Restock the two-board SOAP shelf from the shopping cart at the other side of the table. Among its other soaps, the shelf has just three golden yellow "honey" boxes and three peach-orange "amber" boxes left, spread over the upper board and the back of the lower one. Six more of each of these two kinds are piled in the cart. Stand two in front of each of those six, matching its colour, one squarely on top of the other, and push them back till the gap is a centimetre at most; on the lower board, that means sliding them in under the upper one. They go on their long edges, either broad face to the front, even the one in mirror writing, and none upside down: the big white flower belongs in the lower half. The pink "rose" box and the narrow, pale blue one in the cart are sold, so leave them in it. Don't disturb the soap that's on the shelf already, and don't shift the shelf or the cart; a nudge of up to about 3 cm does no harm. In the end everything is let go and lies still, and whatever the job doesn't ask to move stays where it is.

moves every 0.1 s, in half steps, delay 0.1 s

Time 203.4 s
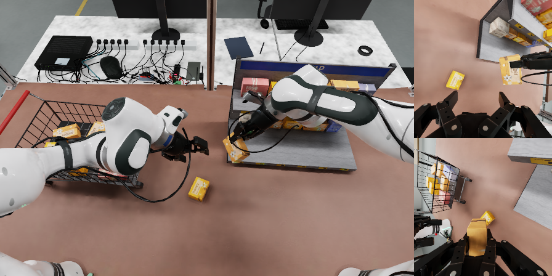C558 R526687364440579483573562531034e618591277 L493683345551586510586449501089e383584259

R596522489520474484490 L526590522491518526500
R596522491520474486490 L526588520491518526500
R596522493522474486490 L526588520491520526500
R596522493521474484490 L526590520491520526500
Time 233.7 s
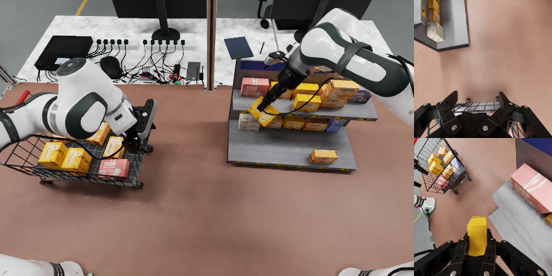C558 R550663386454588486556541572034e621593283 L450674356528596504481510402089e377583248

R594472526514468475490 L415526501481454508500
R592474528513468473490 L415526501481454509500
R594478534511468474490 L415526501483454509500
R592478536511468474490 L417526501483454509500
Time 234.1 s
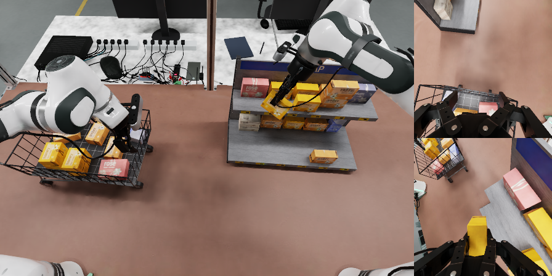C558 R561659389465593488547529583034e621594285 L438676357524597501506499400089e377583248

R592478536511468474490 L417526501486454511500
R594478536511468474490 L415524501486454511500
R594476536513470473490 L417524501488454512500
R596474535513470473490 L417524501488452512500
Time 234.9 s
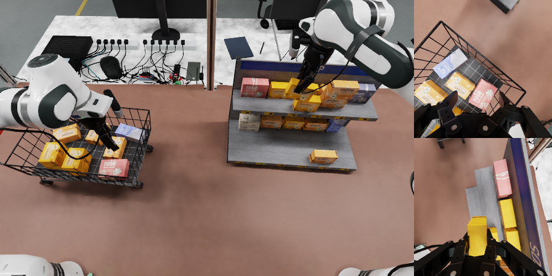C558 R581653400487599495521508597034e621597290 L414682360514599497555490417089e377583248

R580496524508478476490 L419526500488454514500
R570512518507482481490 L419526500488452512500
R555528512503490485490 L421526502488454512500
R544538508502494487490 L421530504488454512500
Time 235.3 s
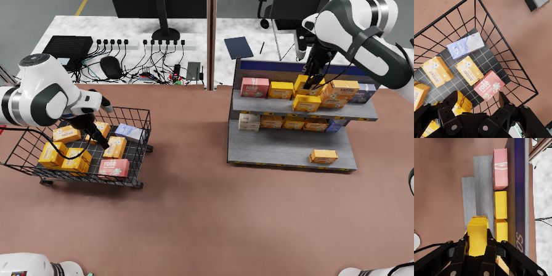C558 R589653404495600499510502600034e621597291 L402683360508600495575491435089e377583249

R539536501502498489490 L422532506488454510500
R536530498503498491490 L425534510486454511500
R535514494503498491490 L425536512485454509500
R535504492501500492490 L429538513485454509500
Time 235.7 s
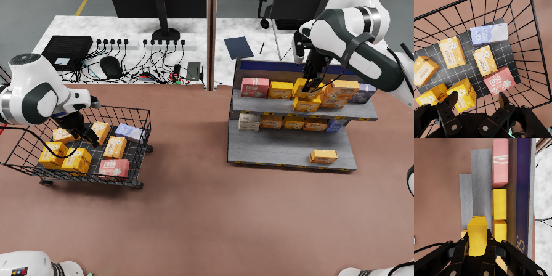C558 R590659406496600499508501600034e621598292 L390685360503600493590494457089e377583250

R535496490501500492490 L452532515487468506500
R535492490503500491490 L458528518489474504500
R535492490503500491490 L465522519489476504500
R535492490503500491490 L465520519489476504500
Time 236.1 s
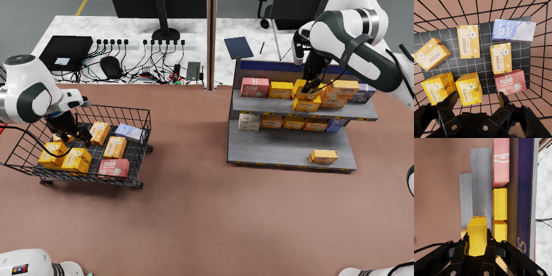C558 R590660406496600499508501600034e621598292 L381688360500599489597497476089e377583253

R535494490501500492490 L473518517490484502500
R535494490501500492490 L477520518492486501500
R528494489501500494490 L479520518492488499500
R526494487 L480520516492488501500
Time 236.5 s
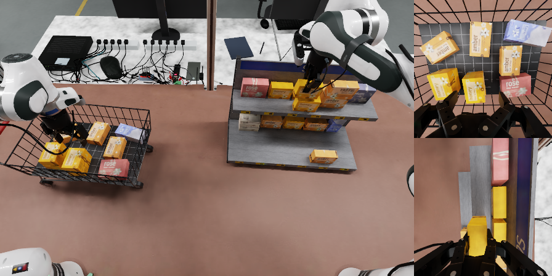C558 R591660406498600499508501600034e621598292 L376689361499599487599499486089e376583255

R524492487 L480518516492490499500
R524492487 L486518515492492499500
R524492487 L486518515492494499500
R524492487 L484518515492492499500
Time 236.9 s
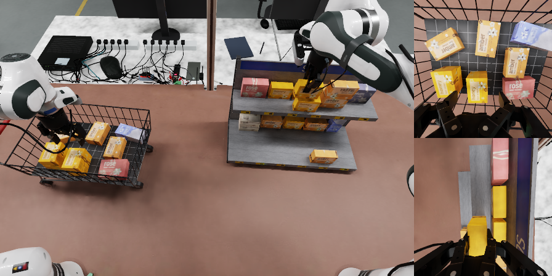C558 R591660406498600499508501600034e621598292 L373690361499599486600500493089e375583257

R524492487 L489518516492494499500
R520494486 L493516516494498499500
R512494488 L497516515494500499500
R506496491 L499514514493502497500
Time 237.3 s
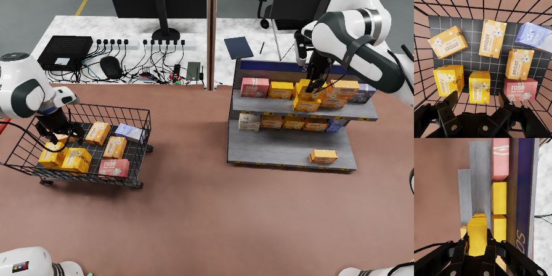C558 R594659405500600500508500600034e622597291 L372690361498599485600501496089e375583258

R501500494 L501514514495502497500
L501514514495502497500
L501516514495502497500
L500516512495502497500
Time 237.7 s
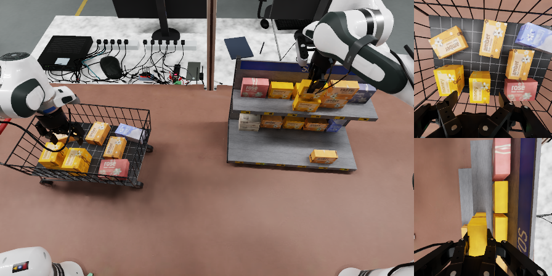C558 R594659405500600500508500600034e622597290 L372690361498599484600501497089e375583258

L500516512495502497500
L500516512495502497500
L500516512495502497500
L500516512495502497500
L501514514495502497500
L502510512
L501506508
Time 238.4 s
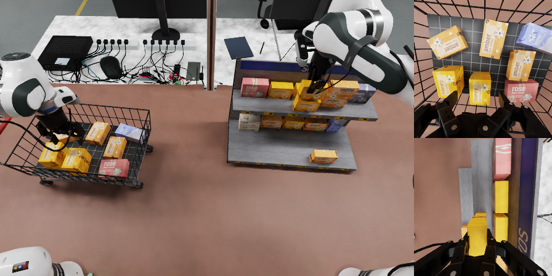C558 R594659404500600500508500600034e622596290 L371691362499599483600501497089e374584260

L503500504
hold
L502496500
L502496498
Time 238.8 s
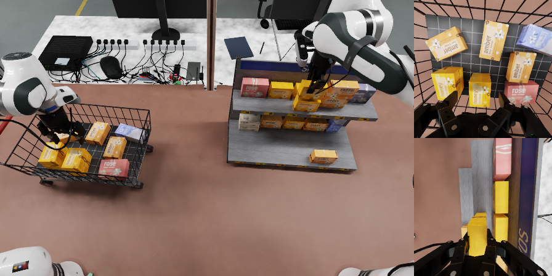C558 R594659404500600500508500600034e622596290 L371692363500598482600500497089e374584262

L504496497
L504498497
L504498497
L502498498
L504498497
L504498497
R507500503 L502498498
R511500506 L504498497
R512504508 L504498497
R510506508 L504498497
R505506507 L504498497
R503506506 L504498497
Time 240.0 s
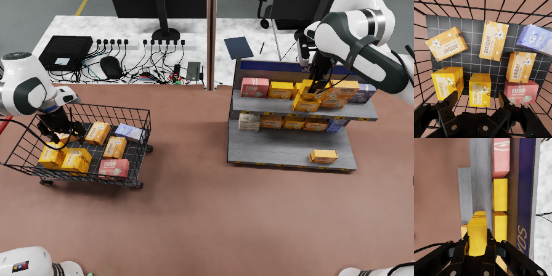C558 R595659405500600500509500600034e623596290 L371692363500598482600500497089e374584262

R501504504 L502498498
R501504504
R501504504
R501504504
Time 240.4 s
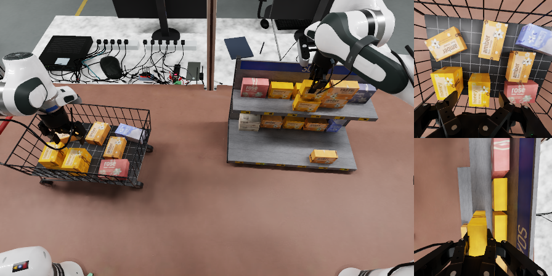C558 R596659405500600500509500600034e623596290 L372692363499598482600500497089e374584262

R501502504
R501502504
R501502504
R499502504
R499502504
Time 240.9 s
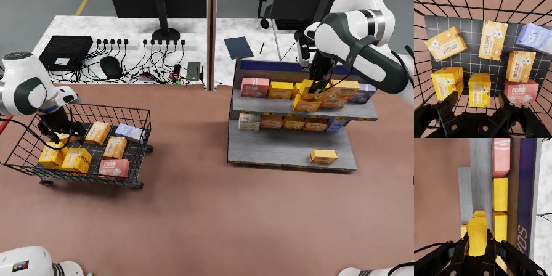C558 R596659405500600500508500600034e623596290 L371692363499598482600500496089e374584262

R499502504
R499502504
R501508504 L499508496
R500514502500500502490 L499518494
R500516502 L501536492
R502516502 L500554488
R500512500 L500566490
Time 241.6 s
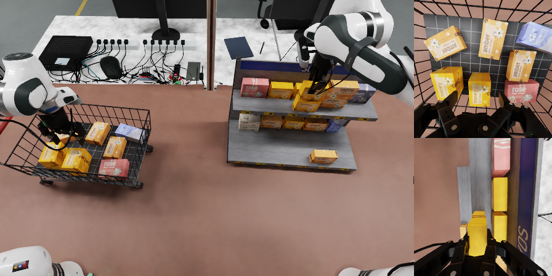C558 R596661405500600500508500600034e623596290 L371693362499598481600500496089e374584262

R500508498 L499570492
R498504498 L499568494
L499564496
R498502498500500502534 L498558498
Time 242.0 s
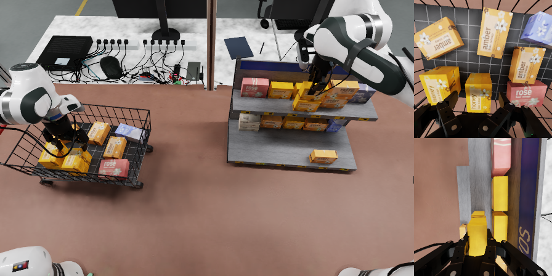C558 R596662406500600500508500600034e623596290 L371701360500598481600499496089e373584264

R498502498500500502534 L498554498
R497502496500500502534 L498546498
R497502496500500502525 L498540500
R499480494498500502512 L498532500
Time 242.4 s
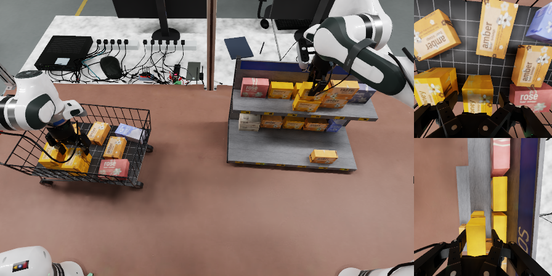C558 R596662406500600501508499600061e623596290 L371706360500598481600499495089e373584266

R499458494 L498524502
R499438492 L498520502
R498426490498504500500 L499518504
R498436486498512502500 L499518504504500501460
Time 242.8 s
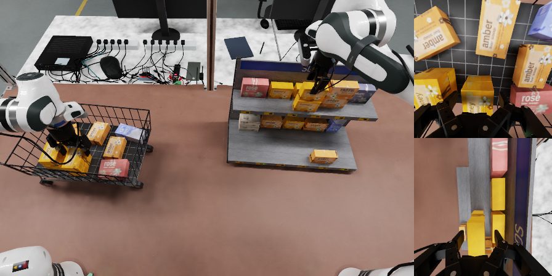C558 R596658406500600501508499600068e623596289 L371708359500598481600499495089e373584266

R499452482500520502500 L499518504504500501460
R499474474500534502467 L499518504504500501460
R500488465501544504467 L499518504504500501460
R502496457501552504469 L500518502504500501460
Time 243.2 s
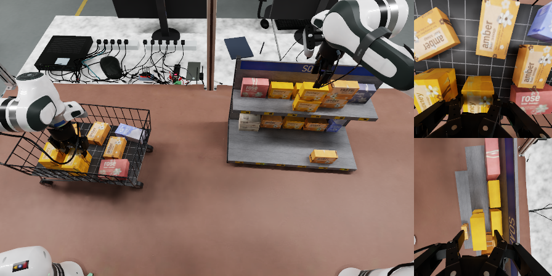C558 R596650405499600504517497598057e623595288 L371707360500598481600499495058e373584266

R502500453503554504486 L500518502504498501460
R501502451505556505500 L500494502502500502460
R501502449505556505500 L500470502
R503502449505556503500 L508446501504506499490
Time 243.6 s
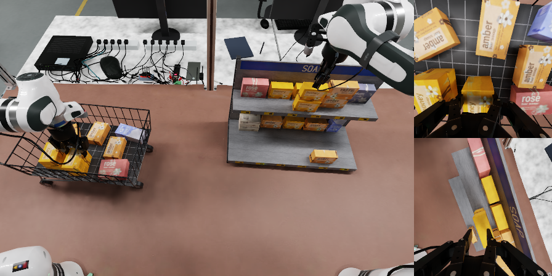C558 R597650401498600506542495591035e625592282 L371708360500598481600499495058e373584266

R505502448505556503500 L516424499506514497490
R505504450507556503500 L533412492507526493490
R508504452507556503500 L548408487508534490490
R506510456507556505500 L564414482510542486490
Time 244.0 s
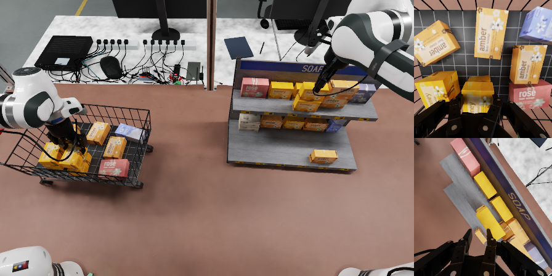C558 R597650396499600509565494576035e627589275 L372702361499599484599499486058e374584263

R507514458509556504500 L575422478509546482490
R506522464511556506500 L577428478509548480490
R504530469512554508500 L577432476509548480490
R504540475514554510500 L575434476509548480490
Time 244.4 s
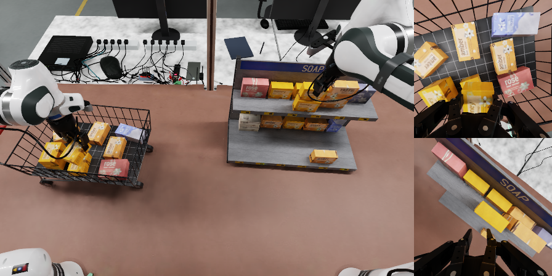C558 R598652393499599514583492555035e629587268 L380693361501599488592495462058e376583256

R504546479514554510500 L573434477508548478490
R503552483516552509500 L567438476507544481490
R501554486516552511500 L561440477507538481490
R500556488518552511500 L553448478505530483490
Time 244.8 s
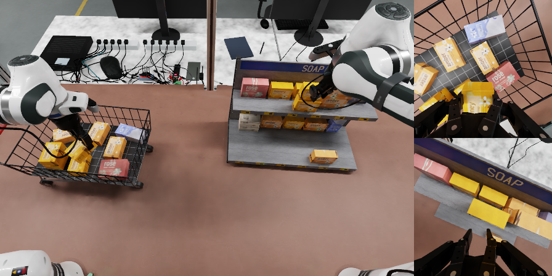C558 R598659392500597523595493531035e630585262 L389687360504600492579491439058e377583251

R502556487519552513500 L545452482503524483490
R502560487518550511500 L536460483501514486490
R504562487518546511500 L526466485500508488490
R506544487514532508500 L522472486500502488490
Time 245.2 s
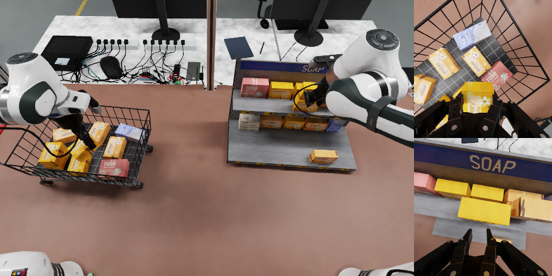C558 R598668393501595532600496507035e631585259 L393684359506600493570491430058e377583249

R506540487511524506500 L520472484500500488490
R508532488509518504500 L520474484500500490490
R508530490509516504500 L520474484500500490490
R508522490507512503500 L520474484498500490490
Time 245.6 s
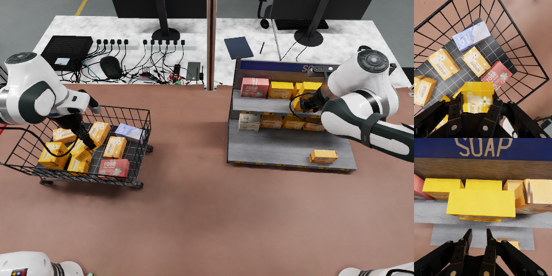C558 R597676393502593537600499497035e631585258 L393683359507600493570490429058e377583248

R508518490507510503500 L520474484498500490490
R507514493504508501500 L520474484498498490490
R507512493504508501500 L520474486500498490490
R507512493504508501500 L520474486500498490490
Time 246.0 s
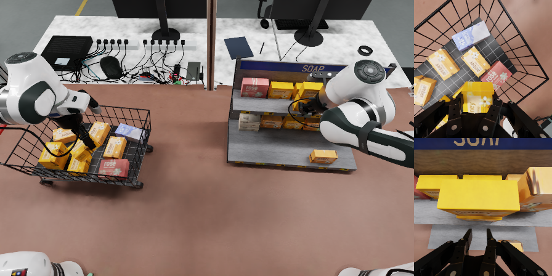C558 R598680392502592540600499496035e631585258 L393683359507600493569490429058e377583248

R507508495504508501500 L520474486500498490490
R507510495504508501500 L520474486500498490490
R507512495504508501500 L520474486500498490490
R507508495502508502500 L514476487499500492490
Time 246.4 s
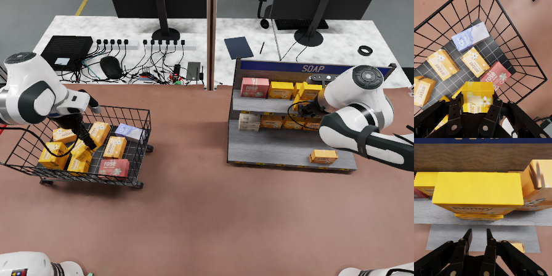C558 R598682392503591541600499495035e631585258 L394683359508599493570489429058e377583248

R507504495500508502500 L508480490
R506498497500506502500 L505490495
R506496499500506502500 L504496497
R506496499500506502500
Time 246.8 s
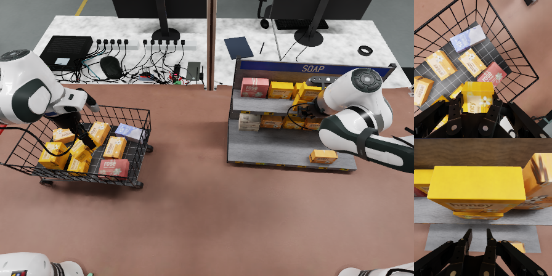C558 R598683392503591542600499495035e631585258 L395680358511599493569487429058e376584246

R506496499500506502500
R506496499500506502500
R506496499500506502500
R504496499500506502500
R502496498
R502496498
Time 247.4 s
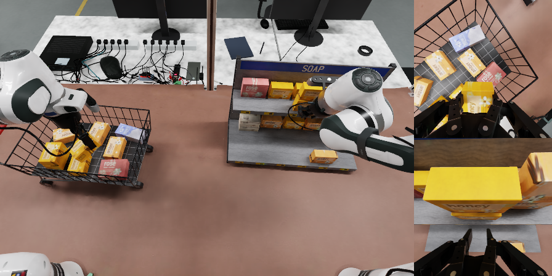C558 R598683392503591542600500494035e631585258 L395680357511599492569487429058e376584246

R500496498
R502496498
R500496498
R500496498
R500496498
R500496498
R502496498
R502498498
hold
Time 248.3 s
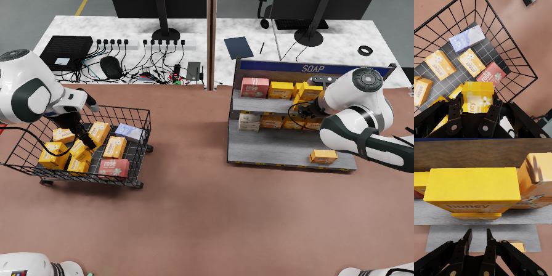C558 R598683392503591542600500493035e631585258 L395680357511599492569487429058e376584246

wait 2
R501500508 L513500502502506500490
R503500518 L524498500506514497490
R506502531 L544494498509526494490
R506502544 L558490498513534494490
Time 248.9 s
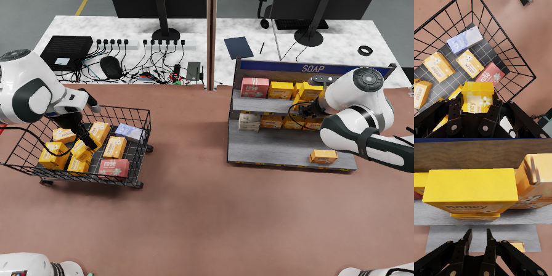C558 R599682392503591542600500492035e631585258 L397680357512599492566486426058e376584246

R503506552 L569486498517540493490
R499514559 L571484499519542492490
R497520562 L573484497521544492490
R495524562 L570482495521544492490
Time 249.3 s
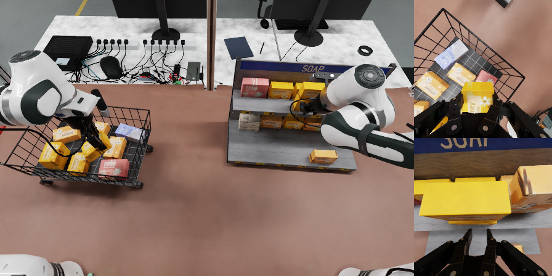C558 R600681395503590543600500491035e631585260 L408678356516599494548487413058e375584245

R495524562 L570482493521544492490
R495524560 L570482493521544492490
R494520556 L570482493523544492490
R495520554 L570482495523544492490
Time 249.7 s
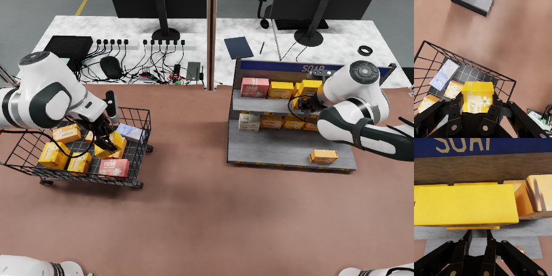C558 R600683400504591542600500491035e630586265 L420676355520598497525492404058e375584244

R496516545 L570482495523542492490
R497514537 L570482495523542492490
R496514533 L570482495523542492490
R497512529 L572482495523544492490
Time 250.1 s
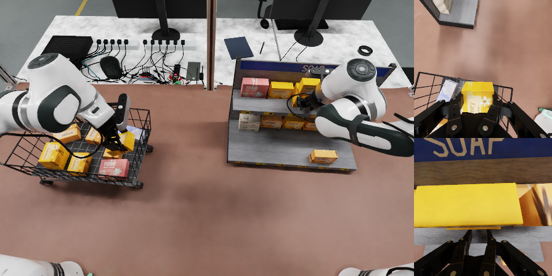C558 R600684403504591542600500491035e629586267 L432674354525597499501499400058e374584244

R495508517 L572484495523544494490
R495504505 L575484497523544494490
R489498484 L575486499523542494490
R483492462498496502500 L578488502523542494490
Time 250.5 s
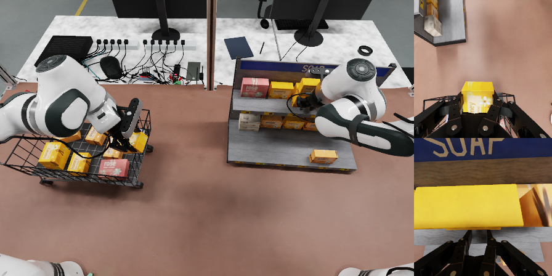C558 R600684403504591542600500491035e629586267 L442671352529596502477509403058e373584243

R466486449494494509500 L578490504525542493490
R452482438490492514500 L580492506525542493490
R436482440485490521533 L585492507525542493490
R428484448482488524533 L585494507526542495490
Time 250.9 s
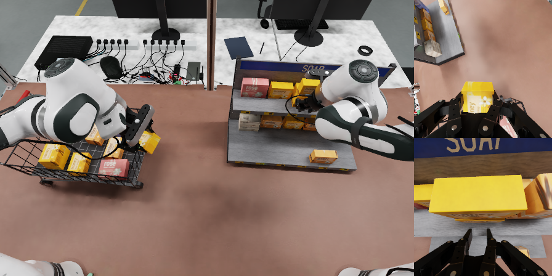C558 R596682398500591541600503492035e629586264 L453668351533594505457520412058e373584243

R423488457482488526531 L587494509526542495490
R420492464480488526518 L587494509526542495490
R417490468480486526505 L587492509525542493490
R414486473480486526500 L587492509525542493490
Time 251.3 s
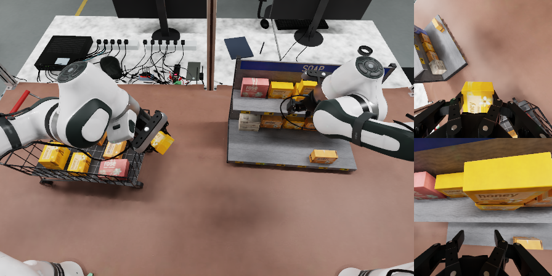C558 R586680391488593534599514495068e630585260 L465666350536593508439531427058e374583246

R412484475480486526500 L587492509527542493490
R411484478481486528500 L589492506527542493490
R409486480481486528500 L591496506525540493490
R409486482483486528500 L591498506525540493490
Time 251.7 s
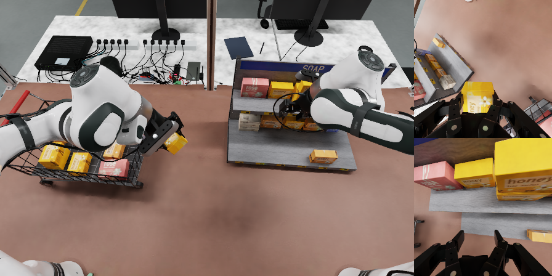C558 R575677386476594525597526498068e629585260 L476664349541591511425540447058e375583249

R408488484483486528500 L591508510523538494490
R406490487483486530500 L592516512521534494490
R404492489481486530500 L586528513519528494490
R403494491481486530500 L582536514515524495490
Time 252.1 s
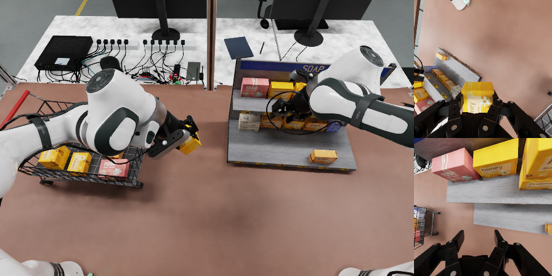C558 R565674381463591517593537500068e629585260 L487665348545589511418546467058e378584254

R401494493483486530500 L568540516511516496490
R401492493483486531500 L556538516509510496490
R401492492483486531500 L542530517508506497490
R401490492485486531500 L533522514508504497490
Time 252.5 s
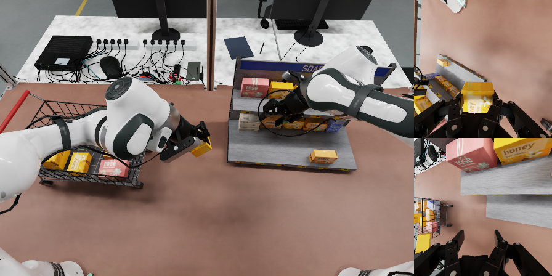C558 R553673376451587508587549500068e627586263 L496671349547588511416548476058e382584260

R401488493485486531500 L524512512506502497490
R401488492485486531500 L518504509506500497490
R401488493486486533500 L516500507506500497490
R401488493486486533500 L514498508506500497490
